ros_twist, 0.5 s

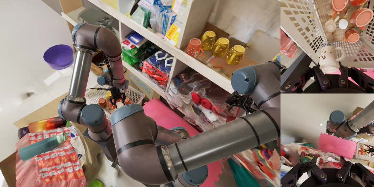R 253 -344 1077, 0 0 -100, -1 100 0, 88. L 293 348 500, -40 -53 -75, 89 -40 -20, 66. Camera -248 -144 1723, 49 28 -82, 49 -87 0

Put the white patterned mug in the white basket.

right_twist: {linear: {x: 0.000, y: 0.000, z: 0.000}, angular: {x: 0.00, y: 0.00, z: 0.00}}
right_gripper: {position: 0.088}
left_twist: {linear: {x: -0.032, y: -0.020, z: -0.251}, angular: {x: -0.11, y: -0.21, z: -0.23}}
left_gripper: {position: 0.025}
